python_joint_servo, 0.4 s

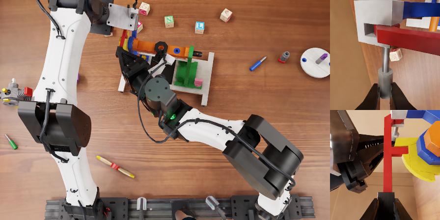R joints 49 113 62 51 15 89, 399 150 228, 83 56 0, 0 -1 -100, 15. L joints -7 123 127 -65 2 94, 521 192 224, 49 -9 -87, -85 17 -49, 12. Camera 37 35 886, 30 0 -95, -1 -100 -1
right.servo_j([0.862, 1.977, 1.081, 0.888, 0.267, 1.557])
right.gripper.move(0.015)
left.servo_j([-0.117, 2.143, 2.214, -1.134, 0.031, 1.642])
left.gripper.move(0.012)

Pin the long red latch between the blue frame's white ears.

right.gripper.move(0.000)
left.servo_j([-0.119, 2.149, 2.225, -1.141, 0.058, 1.646])
left.gripper.move(0.000)
